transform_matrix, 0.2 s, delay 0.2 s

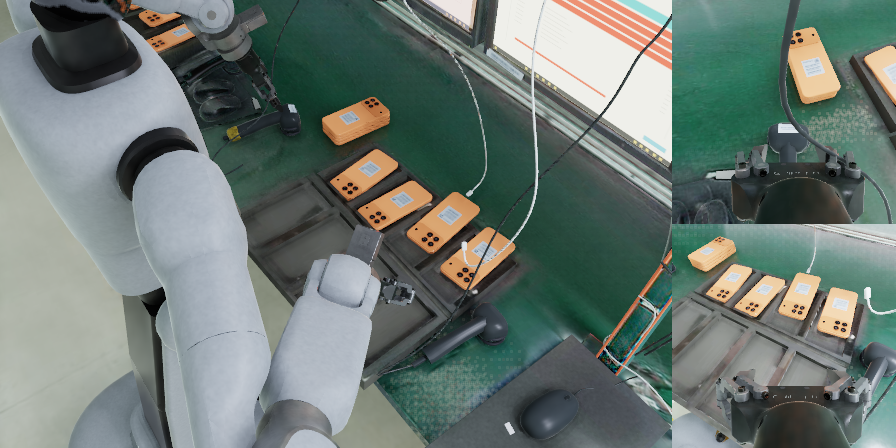R 299 -227 142, 55 32 -77, 50 -87 0, 96. L 438 359 95, 41 -12 -91, -30 -95 -1, 66. Camera -135 -705 1063, 37 53 -77, 82 -57 0
right matrix: 0.667 0.497 0.555 0.299 0.380 -0.868 0.320 -0.227 0.641 -0.002 -0.768 0.142; gripper: 0.096
left matrix: 0.863 -0.298 0.407 0.438 -0.272 -0.955 -0.122 0.359 0.425 -0.005 -0.905 0.095; gripper: 0.066

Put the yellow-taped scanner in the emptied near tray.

left matrix: 0.864 -0.300 0.404 0.423 -0.272 -0.954 -0.126 0.366 0.423 -0.001 -0.906 0.084
